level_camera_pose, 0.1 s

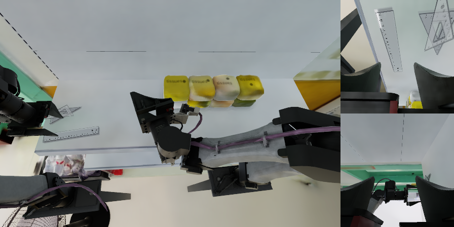R -78 411 250, -37 0 93, 0 100 0, 86. L -391 543 224, -1 100 1, -6 -1 100, 69. Camera 618, 5 88 47, 100 -5 0
R481603313463500593500600500086 L402636306499600501494499600069

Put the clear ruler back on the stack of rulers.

R481603313463500593500600500087 L400628310489599507516495599075
